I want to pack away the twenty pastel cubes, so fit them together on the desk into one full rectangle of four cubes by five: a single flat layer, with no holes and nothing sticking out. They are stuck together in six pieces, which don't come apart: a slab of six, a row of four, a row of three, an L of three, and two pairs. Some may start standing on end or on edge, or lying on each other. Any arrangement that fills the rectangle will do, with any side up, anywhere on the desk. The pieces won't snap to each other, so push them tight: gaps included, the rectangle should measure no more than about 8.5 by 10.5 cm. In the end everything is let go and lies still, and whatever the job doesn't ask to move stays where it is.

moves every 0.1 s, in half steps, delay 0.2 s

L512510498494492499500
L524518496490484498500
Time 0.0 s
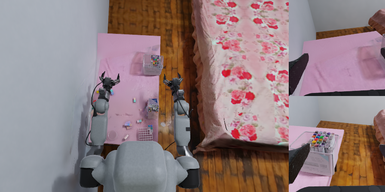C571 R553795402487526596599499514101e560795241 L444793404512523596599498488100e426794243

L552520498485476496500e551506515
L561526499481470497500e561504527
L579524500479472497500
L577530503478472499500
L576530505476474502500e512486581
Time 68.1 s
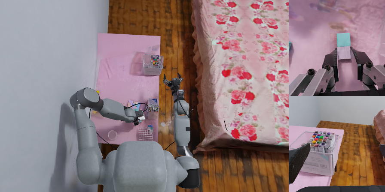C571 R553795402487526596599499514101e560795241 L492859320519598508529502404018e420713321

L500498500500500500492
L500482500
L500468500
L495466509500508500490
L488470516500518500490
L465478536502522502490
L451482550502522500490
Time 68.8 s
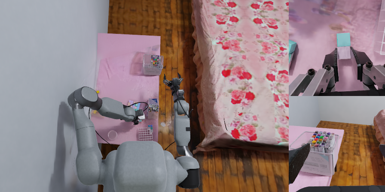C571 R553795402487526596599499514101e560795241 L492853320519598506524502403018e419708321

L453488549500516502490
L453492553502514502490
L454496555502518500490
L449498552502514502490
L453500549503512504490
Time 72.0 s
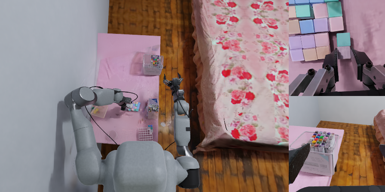C571 R553795402487526596599499514101e560795241 L470858345520598498479502402018e416709320

hold
hold
hold
L500500500500500500514
L500500500500500500505
hold
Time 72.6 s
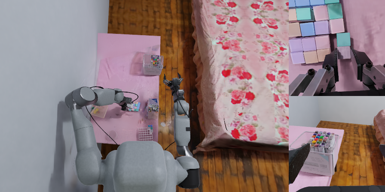C571 R553795402487526596599499514101e560795241 L470858345520598498479502402019e416709320

hold
hold
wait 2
L500480500
L500458500
L500462502500490500509
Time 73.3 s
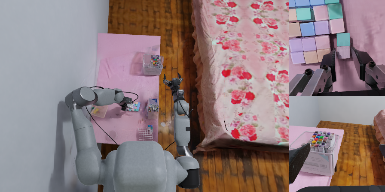C571 R553795402487526596599499514101e560795241 L471858345520598498479502402023e416708320

L500476500500478500509
L501484496499470504506
L503484495497466508500
L510484497498468512500
L510486497498468516500
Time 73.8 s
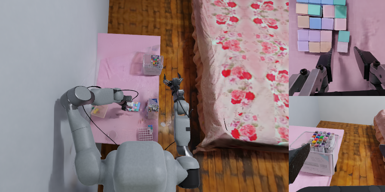C571 R553795402487526596599499514101e560795241 L470851346517599501497501400031e413704319

L511486494497470519500
L513488492495470519500
L511492492494470517500e555488514
L510494497496470517500e567480514
L496492501497470519500
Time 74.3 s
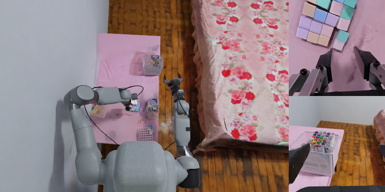C571 R553795402487526596599499514101e560795241 L473848344500600500527499404031e418704320

L498494498496466515500
L498494500501466508500
L496496499505466503500
L497498490506464497500e490486498
L504500487509466493500e483484496
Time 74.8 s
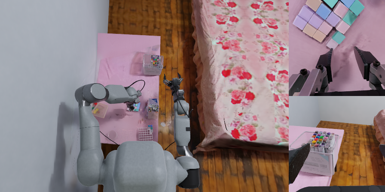C571 R553795402487526596599499514101e560795241 L474847344491599496556502417031e431699323

L496500488515470490500
L500504484516470485500
L503504481516470485500
L506504483516472485500
L507506481518474485500
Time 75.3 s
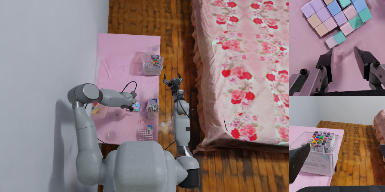C571 R553795402487526596599499514101e560795241 L475847344500600507579504439031e423698321

L505508481518472485500
L507512479516472487500e456540488
L506514483517470489500e464546491
L510514484513470490500
L506516485507470493500
